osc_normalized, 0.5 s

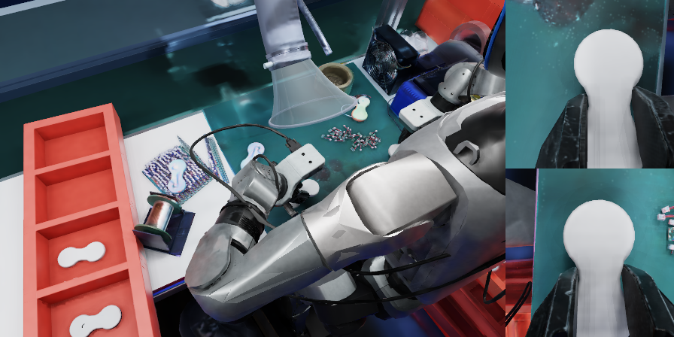R 177 -163 40, -3 38 -92, 100 6 -1, 22. L 173 101 42, 7 -61 -79, -99 -13 2, 21. Camera -83 324 642, 49 -23 -84, -43 -91 0

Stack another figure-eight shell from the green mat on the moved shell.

[0.000, 0.000, 0.000, 0.000, 0.000, 0.000, 1.00, -0.002, -0.022, -0.080, 0.026, -0.002, -0.473, 1.00]
